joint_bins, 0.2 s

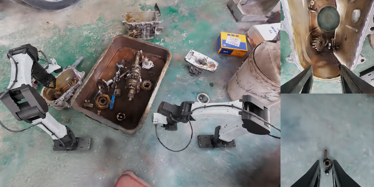R joints 70 87 48 -35 -3 -18, 93 -115 48, 4 27 -96, 100 -3 3, 21. L joints 21 99 93 -84 0 57, 291 511 178, -1 0 -100, -58 -81 1, 44. Camera -170 23 928, 47 0 -88, -2 -100 0

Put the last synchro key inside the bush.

128 140 128 136 126 124 43 128 128 128 128 128 128 113
